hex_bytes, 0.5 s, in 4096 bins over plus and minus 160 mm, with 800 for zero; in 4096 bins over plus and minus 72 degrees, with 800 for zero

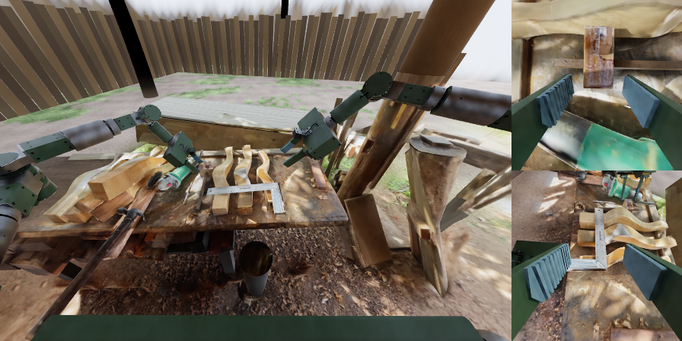R 101 303 439, -65 76 6, -3 -11 99, 60. L -275 478 610, 47 88 10, 2 10 -99, 60. Base. Head 0 40. Camera 544, 0 64 77, 100 0 0

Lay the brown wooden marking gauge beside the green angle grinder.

8008008008008008004DC99B8C43528027FF7FA4E1800800800800800
